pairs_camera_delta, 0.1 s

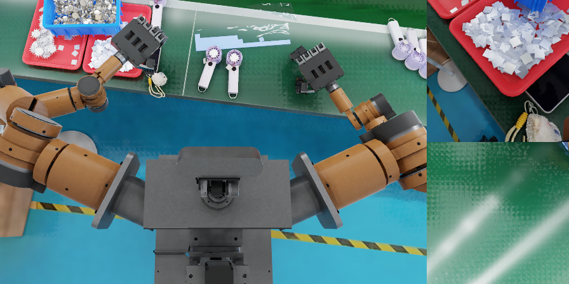R 360 -292 1454, -3 2 100, -8 100 -3, 80, tips -96 -73 150, -125 -151 153, -101 -171 151, -37 -90 43, -19 -109 35. L -235 -341 1358, -9 16 98, 8 -98 17, 63, tips -95 71 152, -112 136 153, -88 155 151, -37 90 42, -19 109 35. Camera 1358, 1 -23 -97

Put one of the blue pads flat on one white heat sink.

R: position x=+0 y=+13 z=-3 rotation rx=+0.0 ry=-0.4 rz=+0.5 grip=-1 thumb thumb_x=+0 thumb_y=+0 thumb_z=+0 index index_x=+0 index_y=+0 index_z=+0 middle middle_x=+0 middle_y=+0 middle_z=+0 ring ring_x=+0 ring_y=+0 ring_z=+0 little little_x=+0 little_y=+0 little_z=+0 | L: position x=+0 y=+0 z=+0 rotation rx=+0.0 ry=-0.1 rz=+0.0 grip=-1 thumb thumb_x=+1 thumb_y=+1 thumb_z=-1 index index_x=+0 index_y=+0 index_z=+0 middle middle_x=+0 middle_y=+0 middle_z=+0 ring ring_x=+0 ring_y=+0 ring_z=+0 little little_x=+0 little_y=+0 little_z=+0
